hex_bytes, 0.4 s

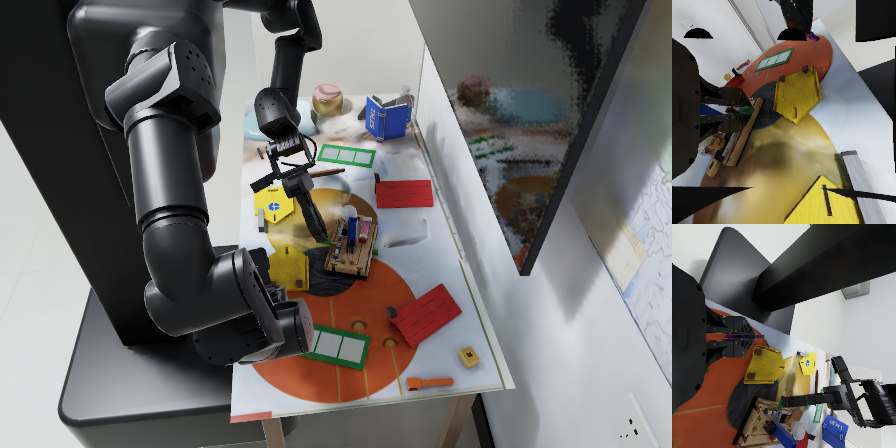R -177 955 716, -28 67 68, 93 1 37, 8. L -40 970 915, 39 75 -53, 19 49 85, 13. Camera 1032, 0 71 70, 100 0 0

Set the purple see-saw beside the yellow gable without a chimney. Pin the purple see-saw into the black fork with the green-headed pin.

8D3AB87F86AC7F294CFFF800800800800800800FFF
